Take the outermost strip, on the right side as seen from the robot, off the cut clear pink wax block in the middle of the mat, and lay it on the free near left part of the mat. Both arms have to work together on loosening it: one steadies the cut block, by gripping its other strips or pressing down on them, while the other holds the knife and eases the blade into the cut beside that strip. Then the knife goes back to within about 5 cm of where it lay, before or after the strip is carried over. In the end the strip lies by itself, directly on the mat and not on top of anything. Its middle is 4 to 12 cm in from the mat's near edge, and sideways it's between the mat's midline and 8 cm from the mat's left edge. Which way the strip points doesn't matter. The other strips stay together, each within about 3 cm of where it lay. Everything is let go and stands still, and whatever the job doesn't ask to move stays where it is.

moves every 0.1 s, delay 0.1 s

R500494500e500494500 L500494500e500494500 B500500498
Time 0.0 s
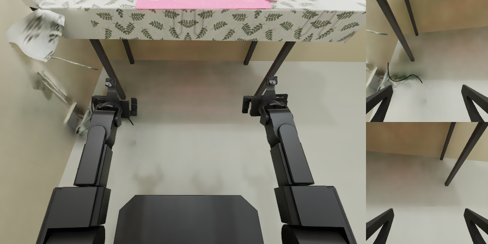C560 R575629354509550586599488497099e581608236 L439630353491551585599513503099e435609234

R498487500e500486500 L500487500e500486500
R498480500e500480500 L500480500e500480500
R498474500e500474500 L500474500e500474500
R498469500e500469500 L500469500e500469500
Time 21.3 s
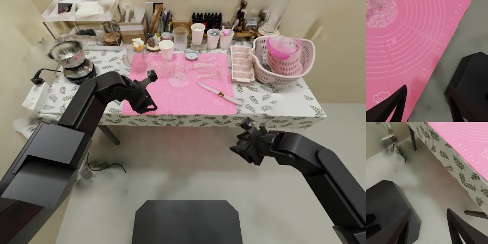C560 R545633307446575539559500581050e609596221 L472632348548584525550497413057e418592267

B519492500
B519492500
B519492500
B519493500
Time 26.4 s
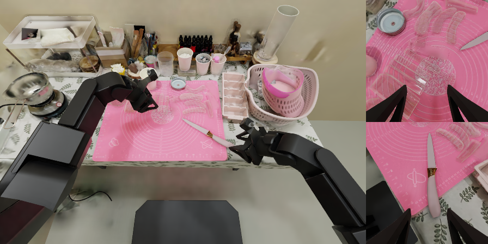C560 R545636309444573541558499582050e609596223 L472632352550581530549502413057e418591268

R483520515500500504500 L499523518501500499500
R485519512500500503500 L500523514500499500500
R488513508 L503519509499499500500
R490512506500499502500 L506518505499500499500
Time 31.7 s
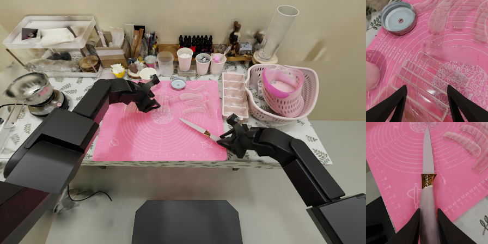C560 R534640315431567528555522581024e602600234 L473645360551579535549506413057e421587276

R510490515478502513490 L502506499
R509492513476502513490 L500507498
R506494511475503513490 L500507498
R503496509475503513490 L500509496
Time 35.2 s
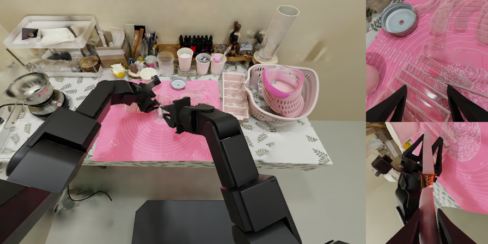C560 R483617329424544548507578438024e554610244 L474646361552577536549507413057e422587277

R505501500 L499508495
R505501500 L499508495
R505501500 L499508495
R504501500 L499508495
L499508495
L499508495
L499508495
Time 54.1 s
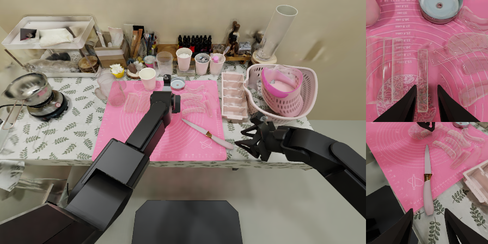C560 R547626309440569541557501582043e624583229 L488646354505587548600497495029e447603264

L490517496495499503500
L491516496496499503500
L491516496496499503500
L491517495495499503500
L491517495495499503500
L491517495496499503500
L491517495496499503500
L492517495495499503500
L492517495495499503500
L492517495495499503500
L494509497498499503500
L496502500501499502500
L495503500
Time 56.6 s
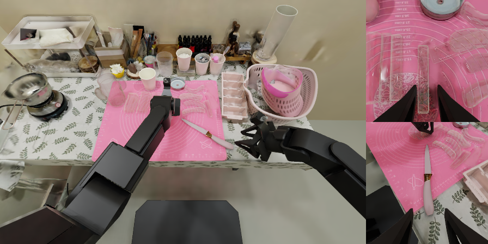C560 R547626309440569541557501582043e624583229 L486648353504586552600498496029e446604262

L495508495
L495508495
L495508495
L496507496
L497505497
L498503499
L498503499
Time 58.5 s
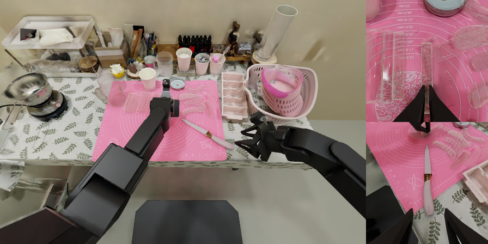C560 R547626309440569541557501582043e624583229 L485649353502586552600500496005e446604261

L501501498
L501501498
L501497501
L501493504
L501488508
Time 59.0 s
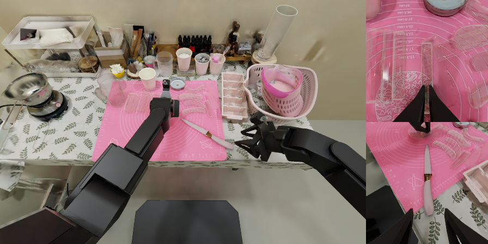C560 R547626309440569541557501582043e624583229 L485649352502586552600500496005e446604261

L500484511
L501481514
L501480515
L502484511
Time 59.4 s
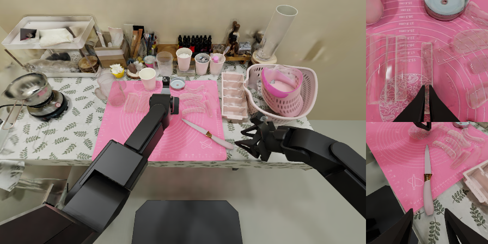C560 R547626309440569541557501582043e624583229 L485647354502587550600500496005e446603263

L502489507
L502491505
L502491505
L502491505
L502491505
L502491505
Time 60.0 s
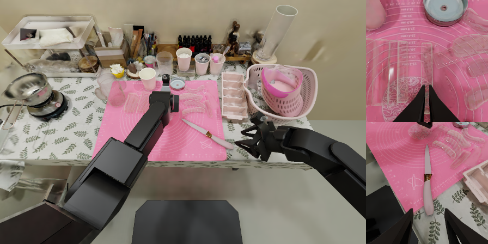C560 R547626309440569541557501582043e624583229 L485646355502586550600500496005e446603264

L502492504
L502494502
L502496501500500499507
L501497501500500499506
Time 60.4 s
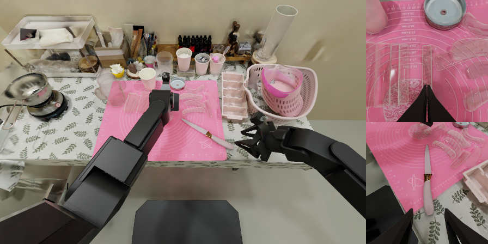C560 R547626309440569541557501582043e624583229 L485645356502586551600500496001e446602265

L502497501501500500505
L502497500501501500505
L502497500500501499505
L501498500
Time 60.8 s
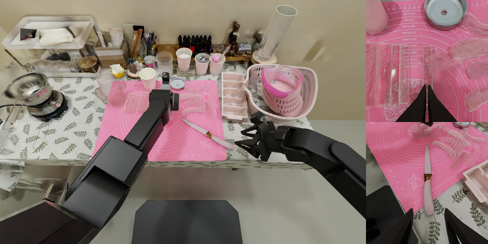C560 R547626309440569541557501582043e624583229 L485645356502586551600500496002e446602265

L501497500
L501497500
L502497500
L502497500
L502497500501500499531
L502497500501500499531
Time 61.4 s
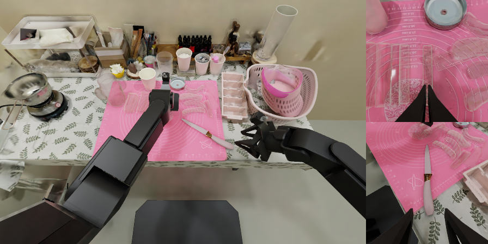C560 R547626309440569541557501582043e624583229 L485645356502586550600500496008e446602265

L502497500500500499519
L502497500
L502497500
L502497500
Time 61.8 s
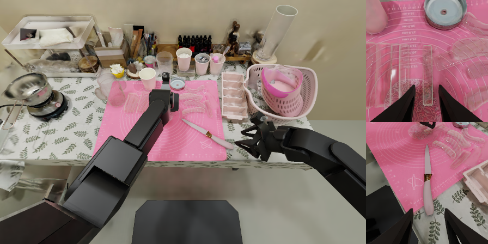C560 R547626309440569541557501582043e624583229 L485645356502586550600500496033e446602265

L502497500
L499505498499500500500
L496512497497500501500
L494517496495499502500
L493516496496499503500
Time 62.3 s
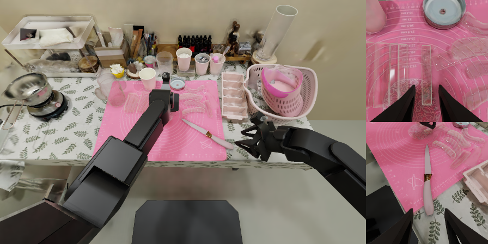C560 R547626309440569541557501582043e624583229 L485645356503586550600500495033e446602265

L493519496495499503500
L493523496494499503500
L493524497493498502500
L495523497493499501500
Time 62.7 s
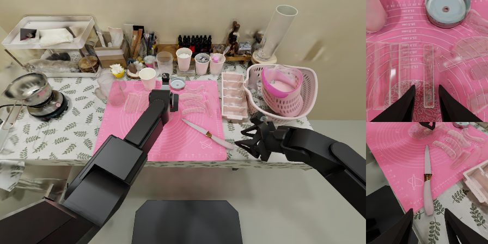C560 R547626309440569541557501582043e624583229 L484647356501587549600501496033e446602266

L497521497493499501500
L497520497494498502500
L498519497494498501500
L501518496494499501500
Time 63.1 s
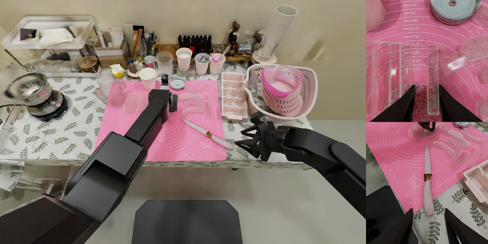C560 R547626309440569541557501582043e624583229 L483649357500589546600502496033e446601268

L501517495495499500500
L502518494495499500500
L502518492495499500500
L502518492495500501500e502498503
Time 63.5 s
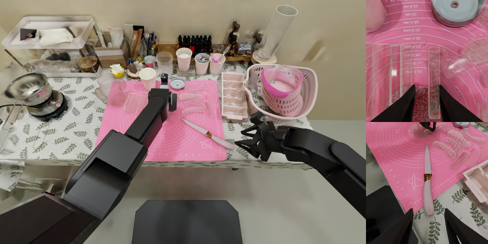C560 R547626309440569541557501582043e624583229 L482650358501589546600501497033e446600269

L502518492495500501500e502498503
L500518492495500502500
L498517492495499502500
L498517492495500502500
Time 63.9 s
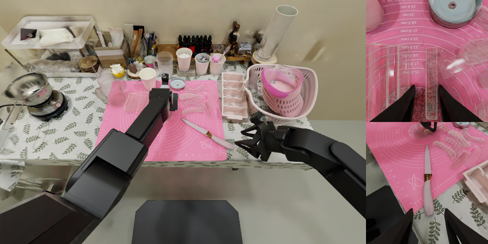C560 R547626309440569541557501582043e624583229 L483650359502589545600500497033e446600269

L498517492495500502500
L498517492495499502500
L498517492495499502500
L498517492495500502500
L497517492495500502500
L498517492495500502500
L498517492495499502500
L500510495498500501500
L503504497500501500500
L504503497499501500495
L504502498499500500495
L504503498499500500495
L504504497
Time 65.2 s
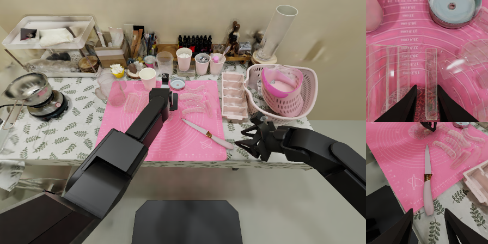C560 R547626309440569541557501582043e624583229 L484649359502589546600500497028e446600269

L504504497499501500479
L504504497499501500480
L503504497499500500491
L503504497
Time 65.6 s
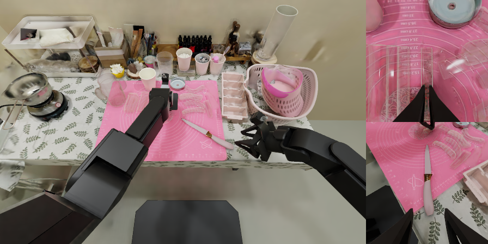C560 R547626309440569541557501582043e624583229 L484649359502589546600500497005e446600269

L504504497
L504504497
L504504497
L504504497
L504504497
L502504497
L502503497
L502503498
L502502499
L502502498
L502503498
L502502498
L502502498
L502502498
L502502499
L502502498
L502502498
L502502498
L502502499
L504492502501501499500
L507483505504501498500
L507479504504501498500
L507475504505501498500
L506472505505501498500
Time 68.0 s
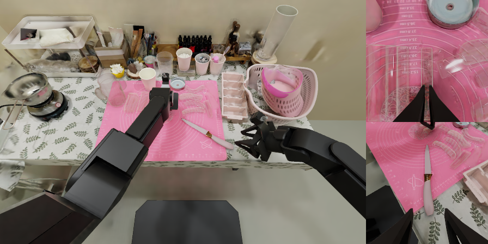C560 R547626309440569541557501582043e624583229 L485647359503589546600499496005e446600269

L504474503504501499500
L502474503504501499500
L502474503504501499500
L500478504504501500500
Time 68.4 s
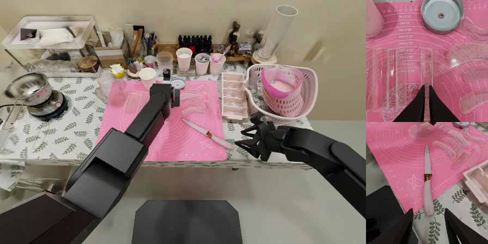C560 R547626309440569541557501582043e624583229 L486643358504589546600498496005e446600269

L498482504504501500500
L495488503503500501500
L493492503503500501500
L492495503502500501500
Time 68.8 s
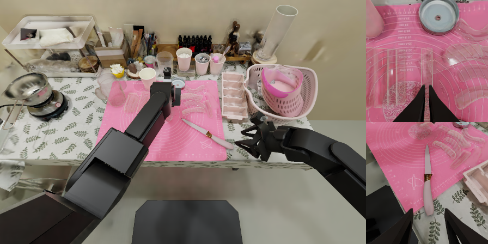C560 R547626309440569541557501582044e624583229 L487641358504589546600497496005e446600269

L492498501501499502500
L491500501
L492501501
L492501500
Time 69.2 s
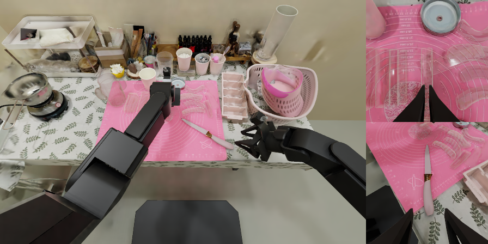C560 R547626309440569541557501582044e624583229 L486641358504588547600498496005e446600269

L492500500
L492501499
L492501499
L492501499
L492500499
L492501499
L493501500
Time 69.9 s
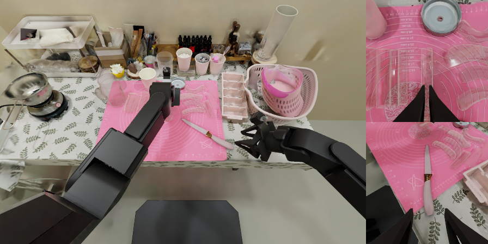C560 R547626309440569541557501582044e624583229 L486642358503588547600498496005e446600269

L494500500
L494499500
L495499500
L494500500
L494499500
L494500500
L495499500
L494499500
L494499500
L495499501
L489496492
L484493484
L479487475
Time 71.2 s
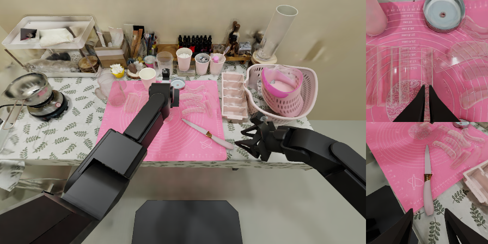C560 R547626309440569541557501582044e624583229 L484643356502589545600499497005e444600268

L480478474503501500500
L488476484504501499500
L487480484505501499500
L485483478505502499500
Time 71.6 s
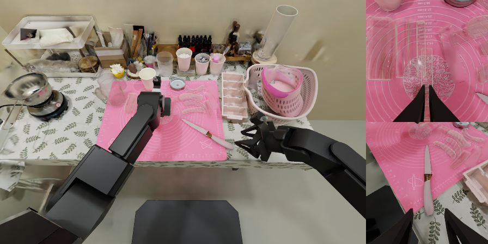C560 R547626309440569541557501582044e624583229 L477642346502590543600500496005e437603259

L483488475504501500500
L481491475503501500500
L483488476504502499500
L481489476504501499500
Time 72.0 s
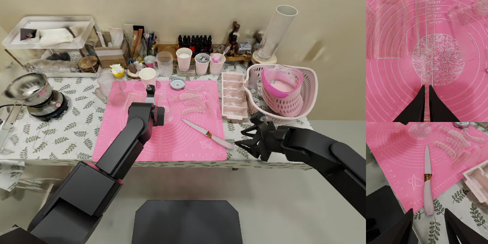C560 R547626309440569541557501582044e624583229 L472642335502590543600501495005e430605249

L480493473503501499500
L483492473503502498500
L484491477503502499500
L484493479
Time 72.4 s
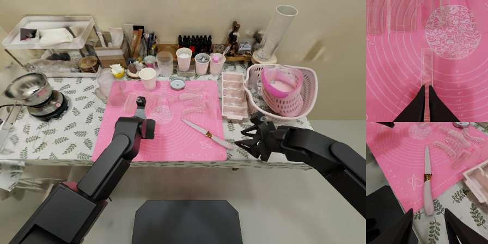C560 R547626309440569541557501582044e624583229 L464645324502590543600501493005e423604238

L488493483503501498500
L490494485502501498500
L491496490
L494495495504501499500
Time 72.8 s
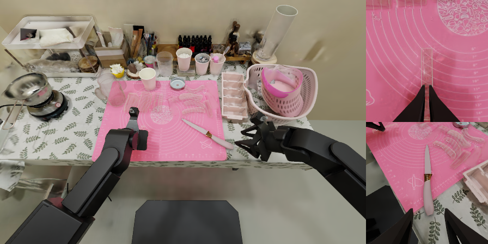C560 R547626309440569541557501582044e624583229 L459648316503590543600501493005e418603230

L496496495503501499500
L496494497
L497494499
L497496498
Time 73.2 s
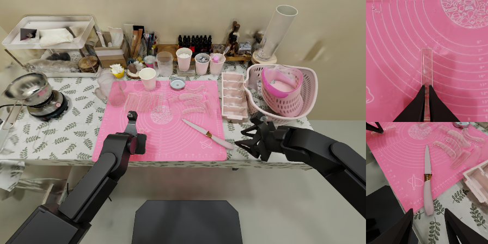C560 R547626309440569541557501582044e624583229 L458649314503590544600501492005e417603227

L496499497
L496499497
L496501497
L496504497
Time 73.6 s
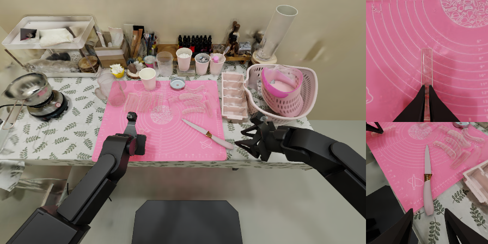C560 R547626309440569541557501582044e624583229 L458650314504589546600500491005e417603226

L496504497
L496503497
L495503497
L495503497
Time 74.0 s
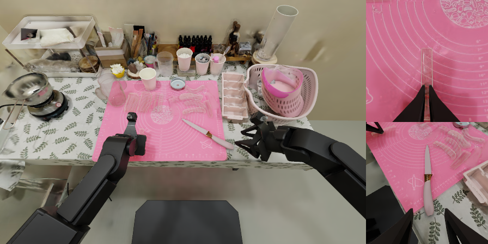C560 R547626309440569541557501582044e624583229 L458650314504589546600500491005e417603226

L496503497
L495503497
L495502497
L495503497
L496503497
L496503497
L496503497
L495503497
L496502497
L496503497499499500527
L496502497499499500527
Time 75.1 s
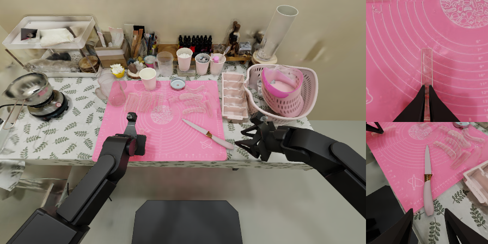C560 R547626309440569541557501582044e624583229 L459650314505588546600499491009e417603226

L493503497499498501519
L491503498499498502500
L490503498
L490503498499498502500
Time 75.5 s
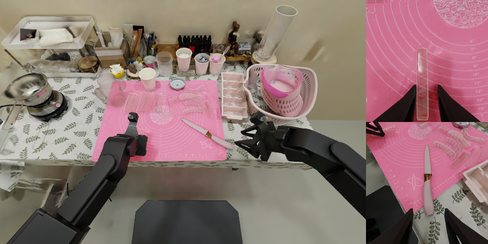C560 R547626309440569541557501582044e624583229 L460650314507588546599498490030e417602226

L490503498499498502500
L495489499501499501500
L499476500503500500500
L498469497504500500500
L500462498506501499500
L497458495505501499500
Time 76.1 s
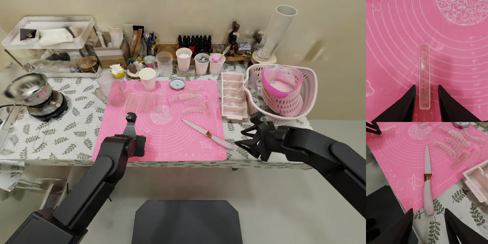C560 R547626309440569541557501582044e624583229 L459646312506589545600498491031e415602224

L494455492505500500500
L492453490505501500500
L494453488505501499500
L493465493504501499500
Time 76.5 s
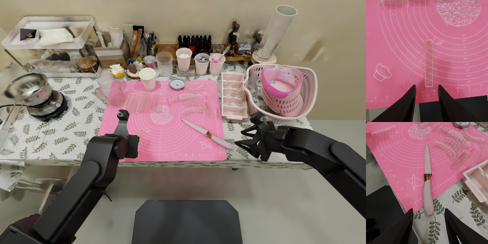C560 R547626309440569541557501582044e624583229 L456635307505589545600499491031e412600221

L496477496504501500500
L495485498502500500500
L496487496501500500500
L495486498
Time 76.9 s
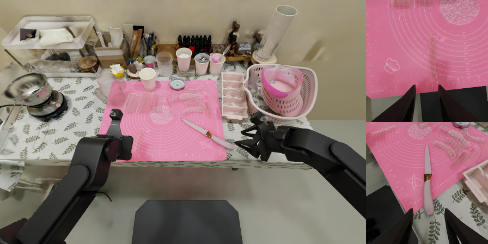C560 R547626309440569541557501582044e624583229 L453631304504590544600500491031e409598219

L497487498502500500500
L500487499
L502486502503500499500e494496503
L502486503504501499500e494496503
